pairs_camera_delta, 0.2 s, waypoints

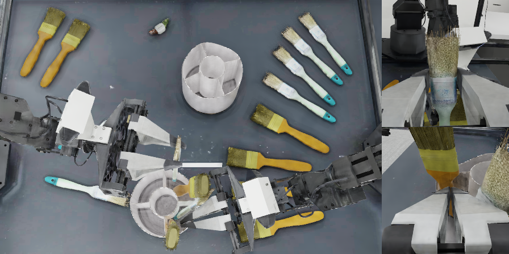R -7 170 690, -96 29 5, -26 -93 27, 0. L -30 43 606, 99 15 -7, -17 90 -41, 25. Camera 822, 0 -28 -96

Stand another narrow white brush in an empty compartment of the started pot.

R: position x=+10 y=+4 z=+27 rotation rx=+1.1 ry=+4.3 rz=-1.2 | L: position x=-7 y=+14 z=+39 rotation rx=-0.5 ry=-0.2 rz=+0.1 grip=-25
